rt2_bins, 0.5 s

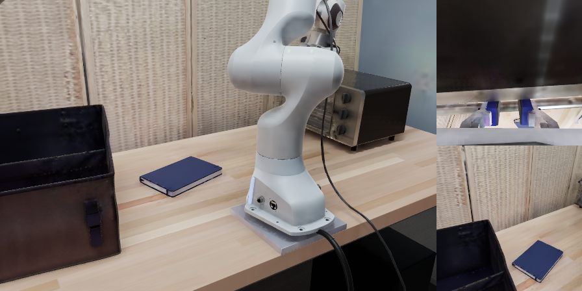R 422 -466 214, -2 41 -91, -100 5 4, 21. Camera -722 610 549, 80 -48 -36, -52 -86 0

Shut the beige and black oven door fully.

0 128 121 129 136 129 129 185
